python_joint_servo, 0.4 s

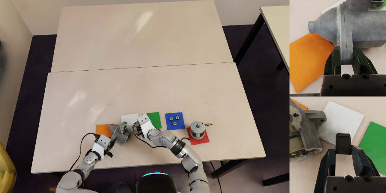R joints -61 -15 40 17 70 55 -29, 370 48 57, 56 44 -70, 54 -84 -10, 23. L joints -56 81 -102 1 -81 -29 -10, 320 184 40, 72 -49 -49, -58 -81 -3, 16. Camera -18 41 1085, 48 -2 -88, -5 -100 0
right.servo_j([-1.056, -0.263, 0.690, 0.302, 1.226, 0.956, -0.511])
right.gripper.move(0.023)
left.servo_j([-0.981, 1.409, -1.786, 0.018, -1.420, -0.500, -0.177])
left.gripper.move(0.016)

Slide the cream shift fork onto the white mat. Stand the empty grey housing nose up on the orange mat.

right.servo_j([-1.185, -0.054, 0.735, 0.660, 1.123, 0.837, -0.553])
right.gripper.move(0.008)
left.servo_j([-0.938, 1.350, -1.752, 0.217, -1.459, -0.632, -0.323])
left.gripper.move(0.000)
